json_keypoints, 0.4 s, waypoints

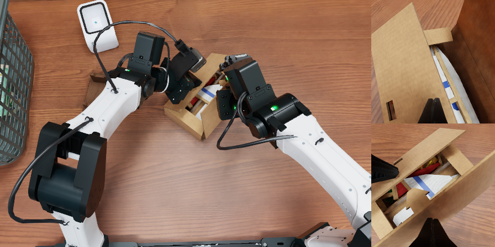R 356 -78 154, 55 17 -82, 19 -98 -8, 0. L 409 -3 111, 24 -73 -64, -85 -47 22, 0. Camera 31 32 901, 32 -1 -95, -3 -100 0
{"right": {"points": [290.0, -98.9, 252.4, 354.0, -68.4, 155.1, 357.9, -88.0, 153.5]}, "left": {"points": [380.3, 84.7, 187.5, 400.7, -7.9, 113.3, 417.7, 1.6, 108.9]}}

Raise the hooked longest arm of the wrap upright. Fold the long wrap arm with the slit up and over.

{"right": {"points": [291.3, -97.0, 256.5, 356.4, -66.5, 159.9, 360.2, -86.0, 158.4]}, "left": {"points": [373.4, 87.3, 152.4, 392.4, -2.7, 74.7, 408.9, 7.4, 69.6]}}
